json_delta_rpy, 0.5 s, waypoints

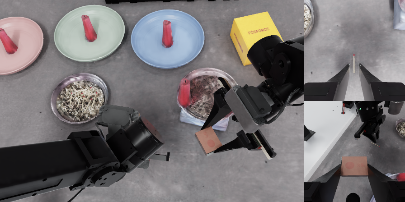R 214 -86 124, -32 70 -64, 91 41 -1, 48. L 230 79 36, 48 -7 -87, -15 -99 0, 19. Camera -6 -4 705, 46 6 -88, 1 -100 -6

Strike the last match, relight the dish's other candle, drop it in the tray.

{"right": {"position": {"x": -0.1, "y": 0.1, "z": 0.2}, "rotation": {"roll": 0.1, "pitch": 0.0, "yaw": 0.0}, "grip": 0.47}, "left": {"position": {"x": 0.4, "y": 0.0, "z": -27.1}, "rotation": {"roll": 0.5, "pitch": -0.4, "yaw": 0.3}, "grip": 0.23}}
